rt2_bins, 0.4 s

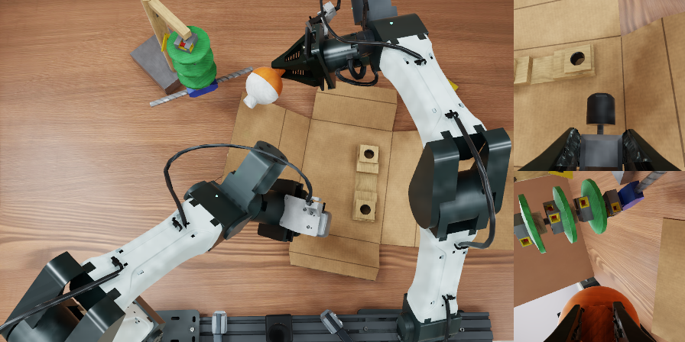R 446 -11 201, 2 93 -37, -19 -36 -91, 21. L 198 -58 105, 1 -71 -70, -95 22 -23, 22. Camera 20 2 890, 32 4 -95, -1 -100 -5

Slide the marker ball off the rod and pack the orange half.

0 120 134 126 136 158 122 255 128 123 102 127 126 128 255
